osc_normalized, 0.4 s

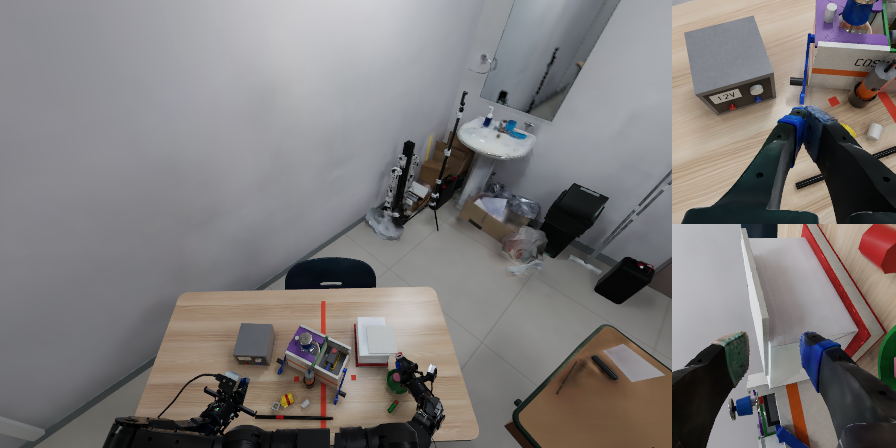R 315 -279 98, 90 35 -26, -25 -8 -97, 32. L 212 226 247, 78 -34 -53, -40 -92 0, 0. Camera -86 -20 1222, 70 -3 -71, -3 -100 2

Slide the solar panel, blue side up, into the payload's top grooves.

[0.079, 0.027, 0.004, 0.002, 0.000, 0.008, 0.30, 0.000, 0.000, 0.000, 0.000, 0.000, 0.000, 1.00]
